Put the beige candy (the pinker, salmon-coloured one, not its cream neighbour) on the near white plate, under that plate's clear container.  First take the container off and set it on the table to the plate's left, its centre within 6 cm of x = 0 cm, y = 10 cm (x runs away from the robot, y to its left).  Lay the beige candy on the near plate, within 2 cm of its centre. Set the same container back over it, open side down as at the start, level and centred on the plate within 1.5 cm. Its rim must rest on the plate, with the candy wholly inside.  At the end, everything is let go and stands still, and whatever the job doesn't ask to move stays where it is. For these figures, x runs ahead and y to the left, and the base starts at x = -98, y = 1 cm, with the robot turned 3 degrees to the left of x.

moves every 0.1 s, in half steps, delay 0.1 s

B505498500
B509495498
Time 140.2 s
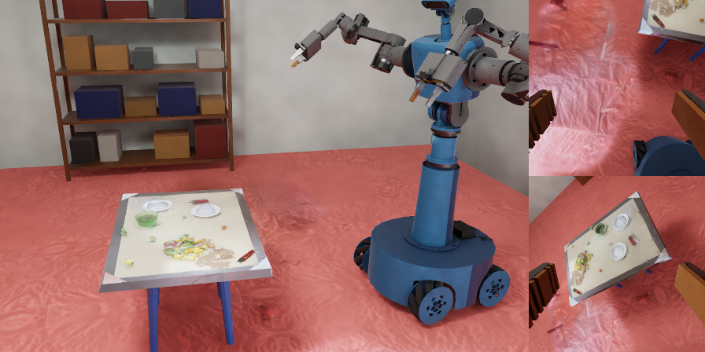C520 R531568799428563471511551585068 L621577617449583480462499592068 E500543

R499504497 B513493497
B516491496
B516491496
B516491496
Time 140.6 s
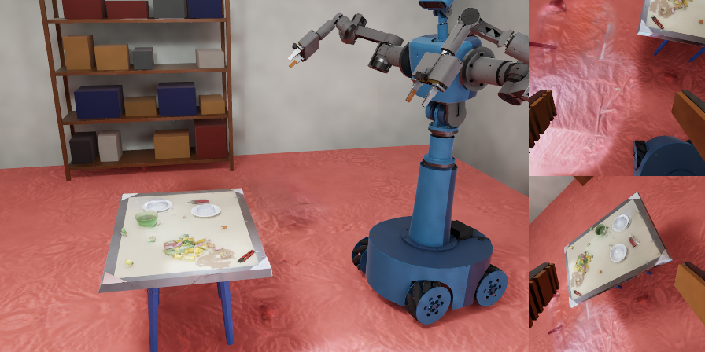C520 R527568800428563471511551585068 L616577618448583480462499593068 E500543

B516490496
B516490496
B517490496
B517490496
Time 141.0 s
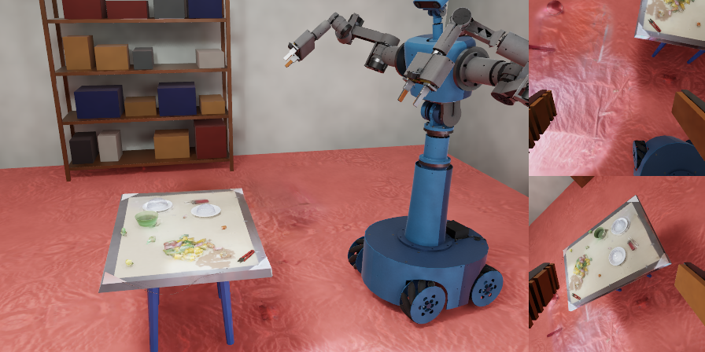C520 R523568801428563472511551585068 L610577619448583481463499593068 E500543

B517491495
B516491495
B516491496
B516491496
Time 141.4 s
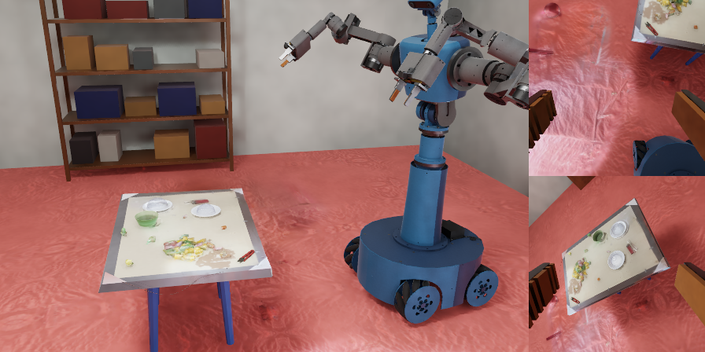C520 R518568803427563473512551585068 L604577620448583481464499593068 E500543

B516490496
B517490496
B517490496
B517490495
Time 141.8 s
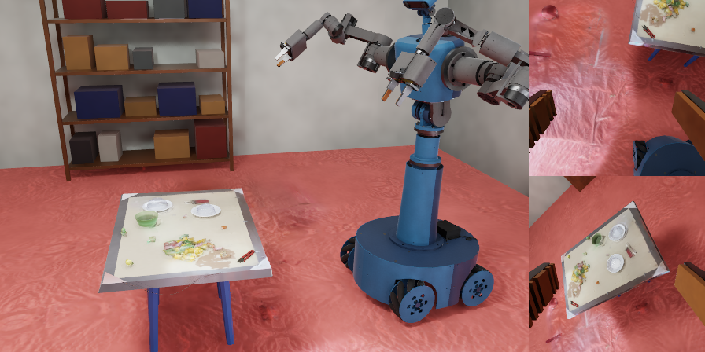C520 R513568805427563473513551585068 L598577621448583481465499594068 E500543

B517491495
B516491496
B516491496
B516490496
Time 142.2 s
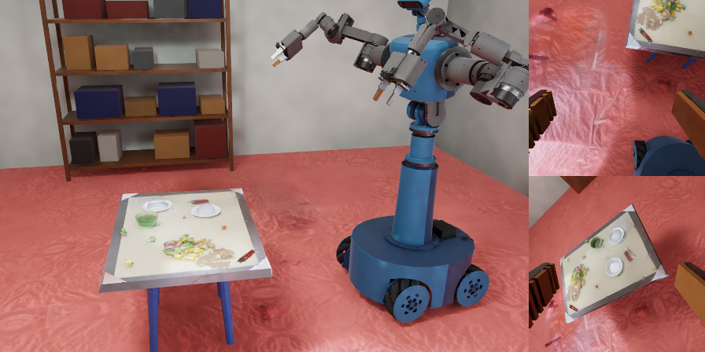C520 R509568807427563474514551585068 L592577623448583482466499594068 E500543

B516490496
B517490495
B517491495
B517491496
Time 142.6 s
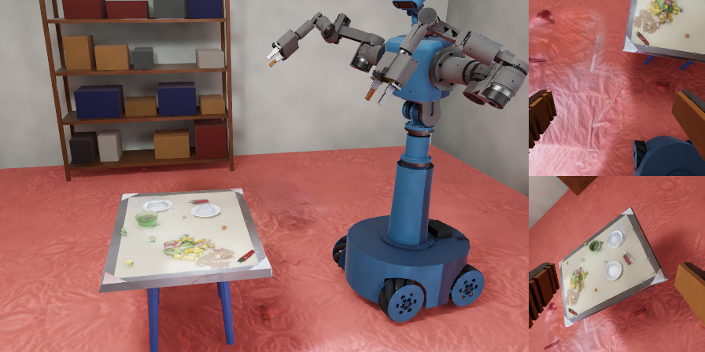C520 R504568810427563475514551585068 L585577624448583482466499594068 E500543

B516491496
B516490496
B516490496
B516490495
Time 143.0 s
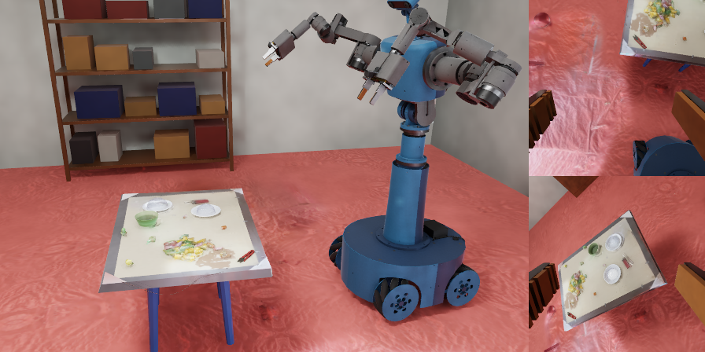C520 R499568812426563475515551585068 L579577626447583483467499594068 E500543

B517491496
B517491496
B517491495
B516490496
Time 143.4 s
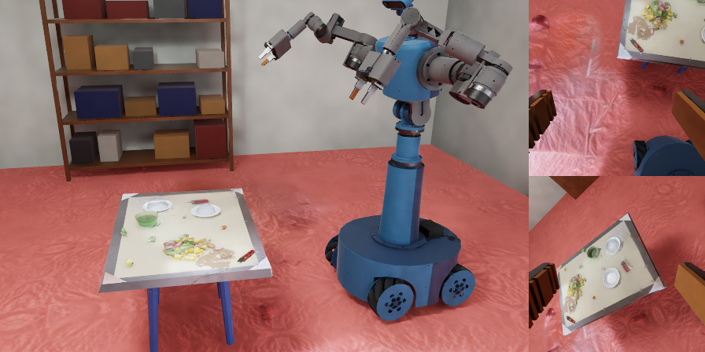C520 R495568814426563476516551584068 L573577627447583483468499595068 E500543

B516490496
B516490496
B516491496
B517491496
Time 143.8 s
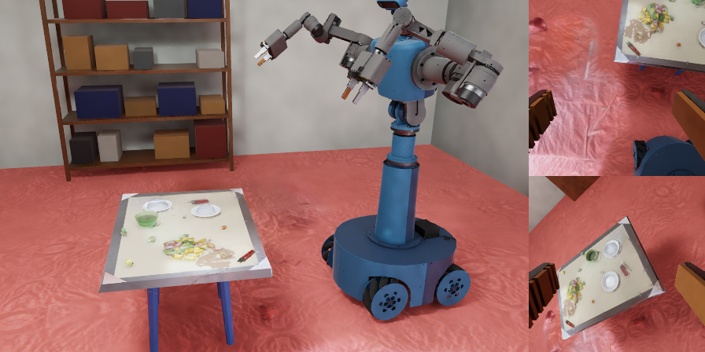C520 R490568816426563476517551584068 L567577629447583484469499595068 E500543

B517491495
B517491495
B517490495
B516490496
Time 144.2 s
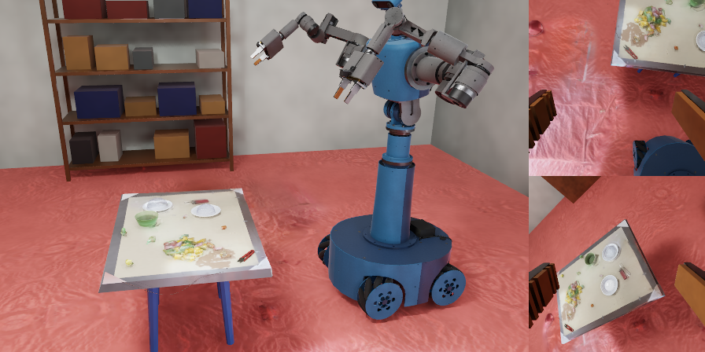C520 R486568819426563477517551584068 L560577630447583484470499595068 E500543

B516490496
B516491496
B516491496
B517491495
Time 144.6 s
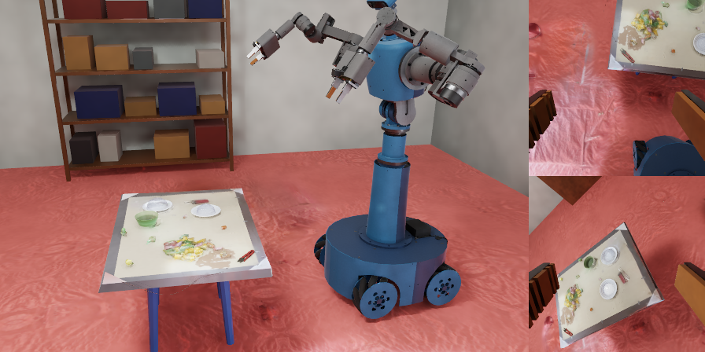C520 R481568821425563478518551584068 L554577632447583485471499596068 E500543

B517490495
B517490496
B517490496
B516491496
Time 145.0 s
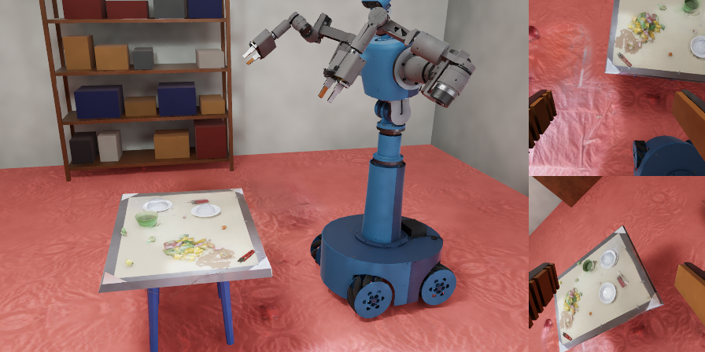C520 R477568824425563479519551584068 L548577634447583485471499596068 E500543

B516491496
B516491496
B516491496
B517490495
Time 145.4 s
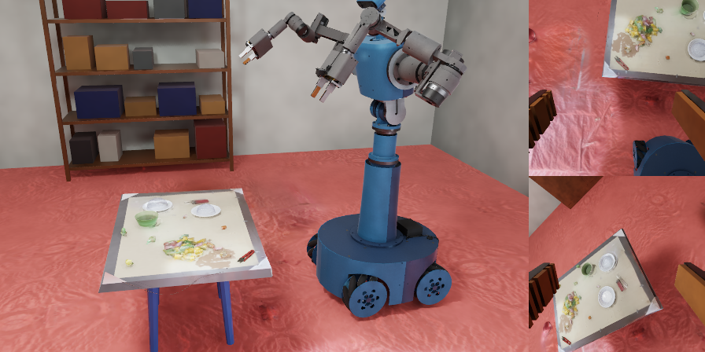C520 R472568826425563479520551584068 L542577636447583486472499596068 E500543

B517490495
B517490496
B517490496
B516491496
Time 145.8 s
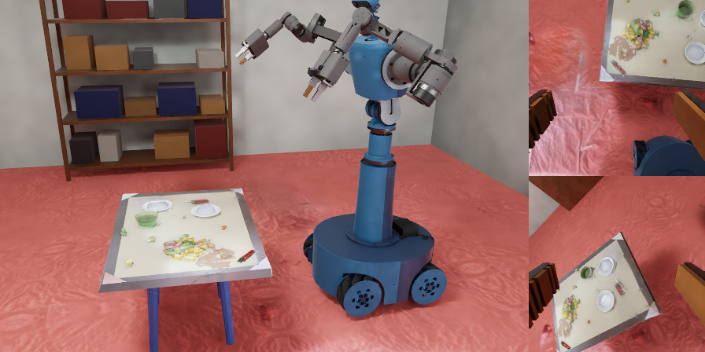C520 R468568829425563480520551583068 L536577638447583486473499596068 E500543

B516491495
B516491496
B516491496
B517491496
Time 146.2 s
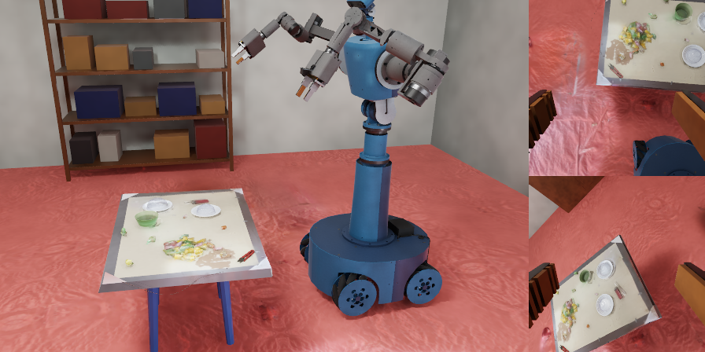C520 R464568831425563480521551583068 L530577640446583487474499597068 E500543

B517490495
B517490495
B517490496
B516491496
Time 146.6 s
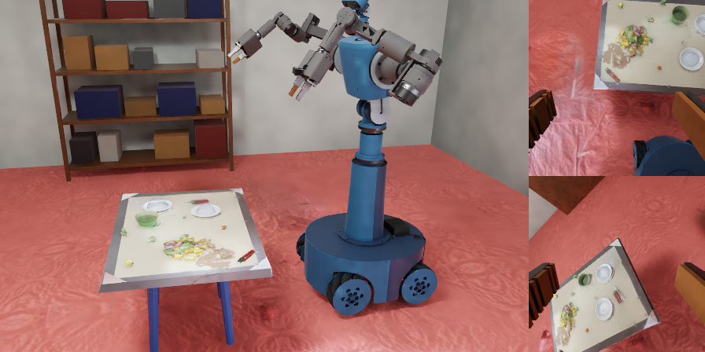C520 R459568834425563481522551583068 L524577642446583487475499597068 E500543

B516491496
B516491496
B516491495
B517490495
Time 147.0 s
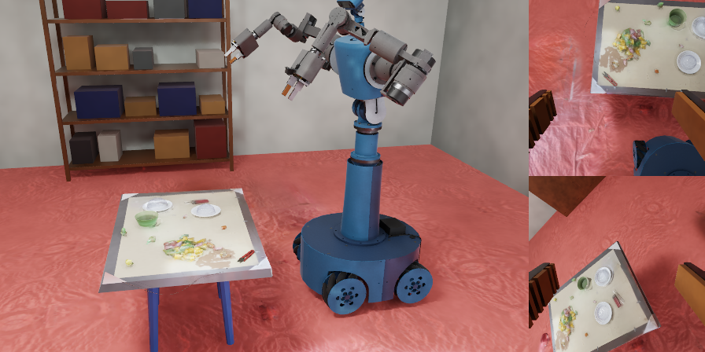C520 R455568836424563482523551583068 L518577644446583488476499597068 E500543

B517490496
B517490496
B517491496
B516491496
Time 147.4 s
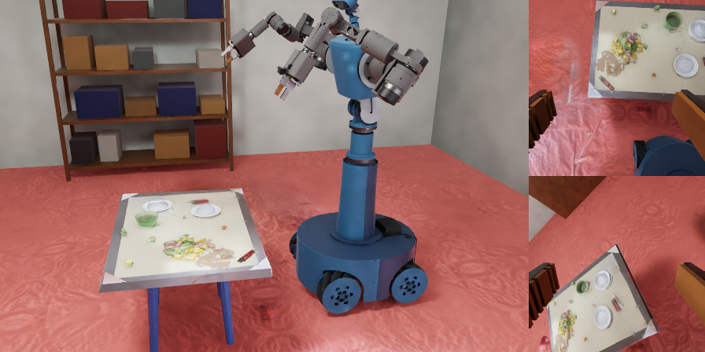C520 R450568839424563482523551583068 L512577646446583488477499597068 E500543

B516491495
B516491495
B517490496
B517490496
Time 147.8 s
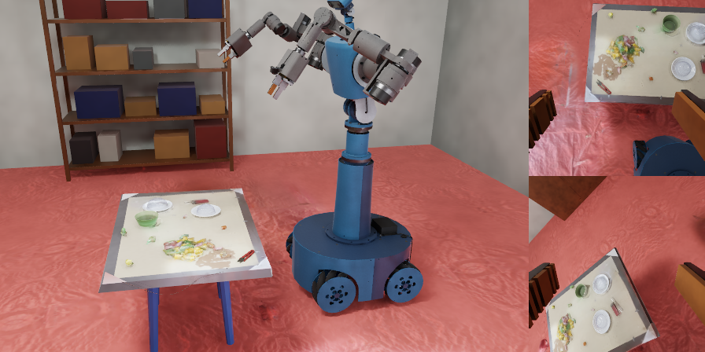C520 R446568842424563483524551582068 L506577648446583489477499597068 E500543

B517490496
B517491496
B516491496
B516491495
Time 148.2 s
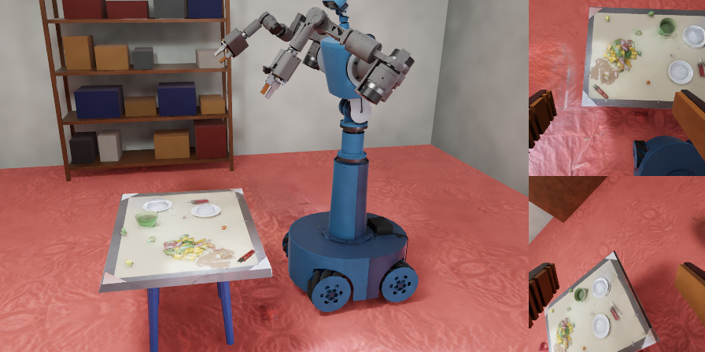C520 R442568844424563484525551582068 L499577650446583489478499598068 E500543

B516491495
B517491495
B517491496
B517490496
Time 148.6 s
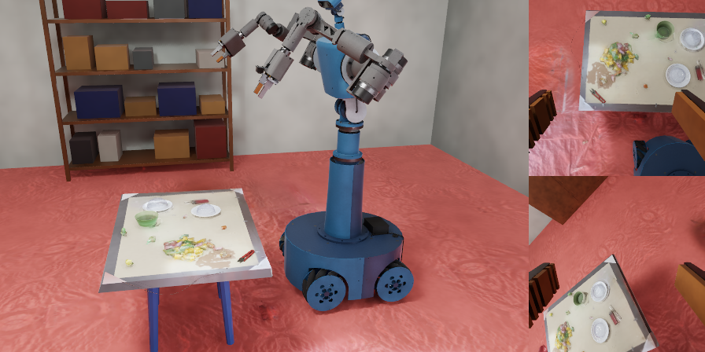C520 R438568847424563485526551582068 L493577652446583490479499598068 E500543

B516490496
B516490496
B516491496
B517491496
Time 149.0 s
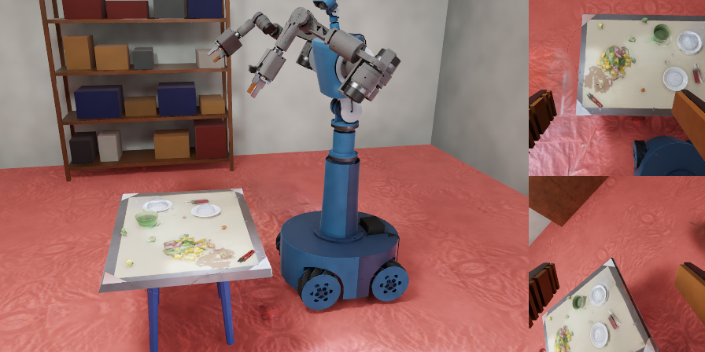C520 R433568850424563485526551582068 L488577655446583490480499598068 E500543

B517491495
B517491495
B517490496
B516490496
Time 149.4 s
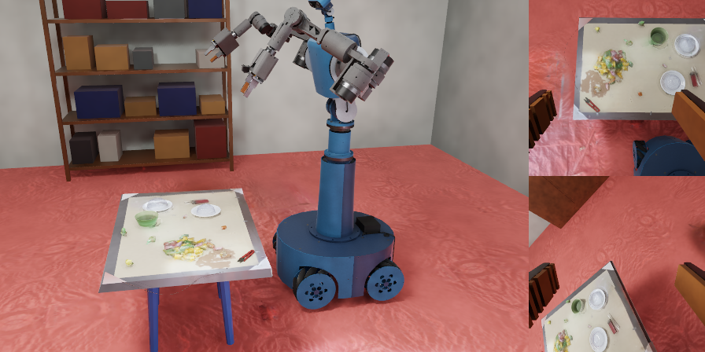C520 R429568853424563486527551582068 L482577657446583491481499598068 E500543

B516490496
B516491496
B517491495
B517491495
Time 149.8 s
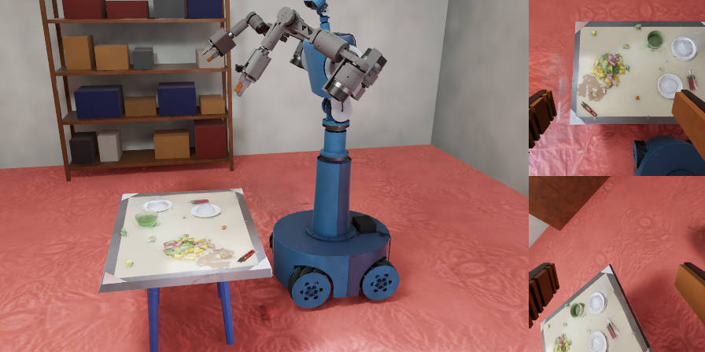C520 R425568856423563487528551581068 L476577659445583491482499598068 E500543

B517491496
B517491496
B516491496
B516491496
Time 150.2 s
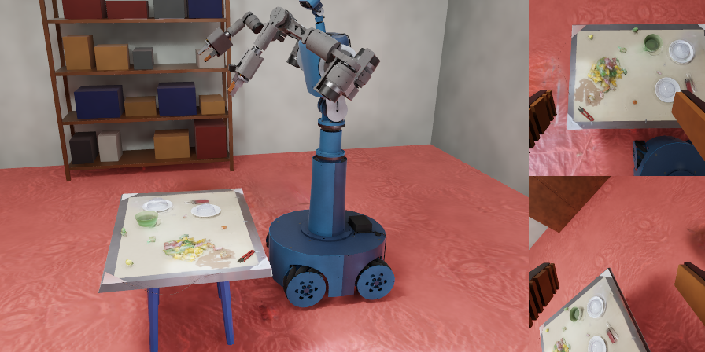C520 R421568858423563487528551581068 L470577662445583492483499598068 E500543

B516490496
B517490495
B517490495
B517491496
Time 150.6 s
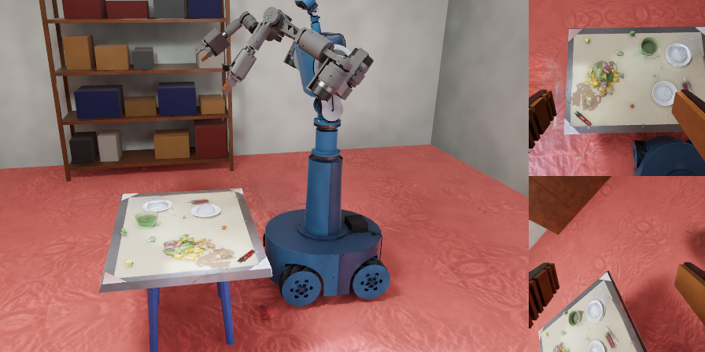C520 R417568861423563488529551581068 L464577664445583492484499599068 E500543

B517491496
B517491496
B517491496
B517491495
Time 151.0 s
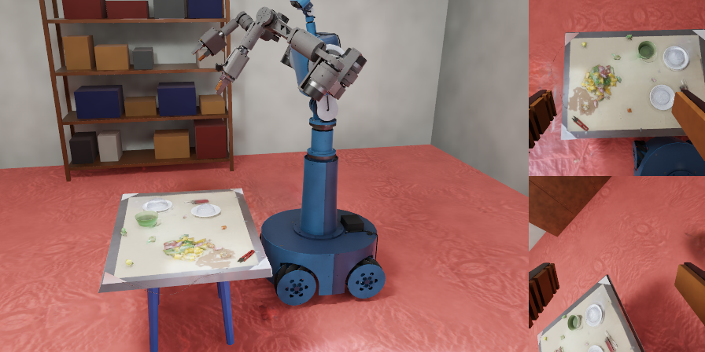C520 R413568864423563489530551581068 L458577667445583492484499599068 E500543

B516491495
B516490496
B516490496
B516490496
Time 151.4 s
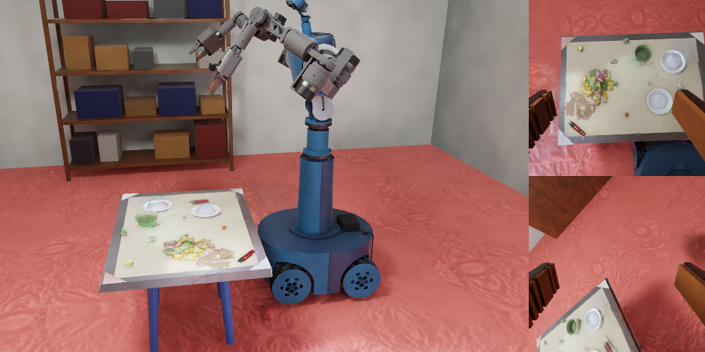C520 R409568867423563489531551580068 L452577670445583493485499599068 E500543

B517491496
B517491495
B517491495
B517491496
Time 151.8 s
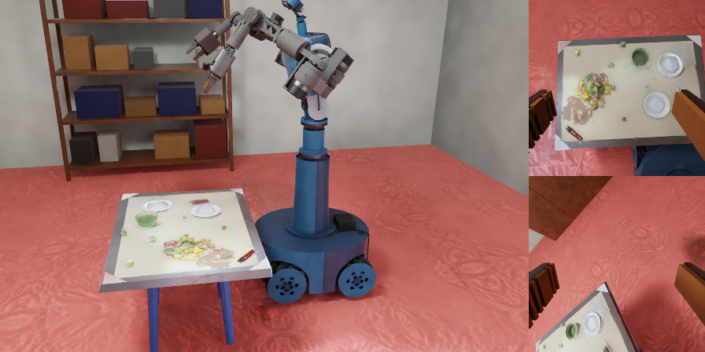C520 R404568871423563490531551580068 L446577672445583493486499599068 E500543

B517491496
B516491496
B516491495
B516491495
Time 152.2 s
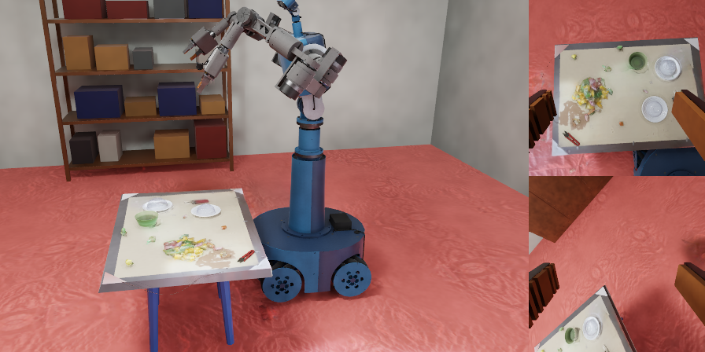C520 R400568873423563491532551580068 L441577675445583494487499599068 E500543

B517490496
B517490496
B517490496
B517491496
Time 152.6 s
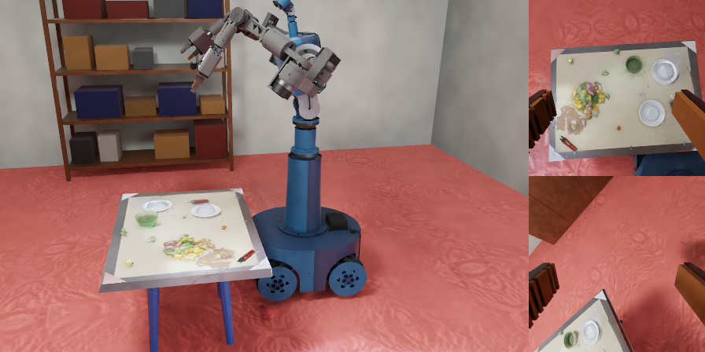C520 R396568877423563491533551579068 L435577678445583494488499599068 E500543

B517491496
B517491495
B516491495
B516491496
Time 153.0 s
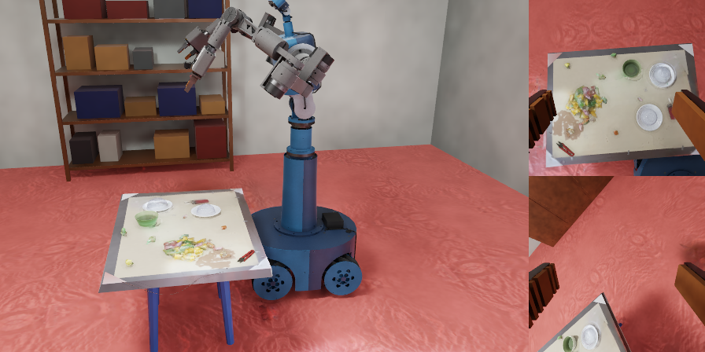C520 R392568880423563492534551579068 L429577681445583495489499599068 E500543

B516491496
B517491496
B517491495
B517490495
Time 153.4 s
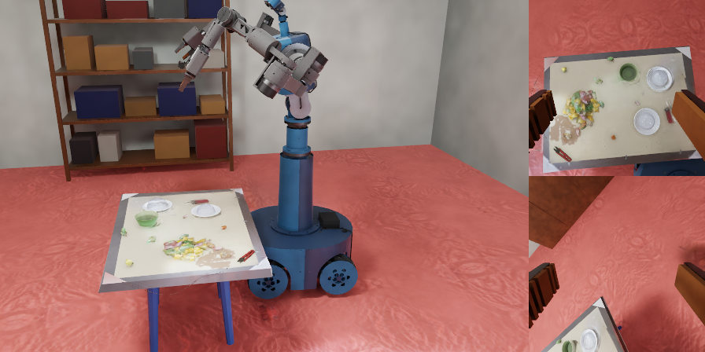C520 R389568883423563493534551579068 L423577683445583495490499599068 E500543

B516493496
B511495497
B507498498
hold
